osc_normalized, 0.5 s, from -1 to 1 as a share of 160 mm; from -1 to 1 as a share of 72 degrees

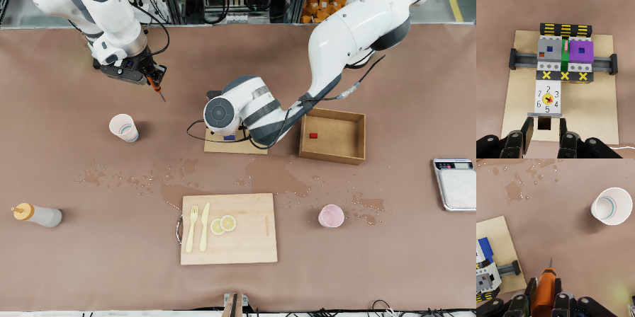R 320 -250 289, -4 4 -100, -27 -96 -2, 22. L 417 -13 150, -35 1 -94, 2 100 1, 30. Camera 860 27 1056, -34 -1 -94, 0 100 -1

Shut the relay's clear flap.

[0.000, 0.000, 0.000, 0.000, 0.000, 0.000, 0.99, -0.010, -0.001, 0.000, -0.005, -0.005, 0.001, 0.99]
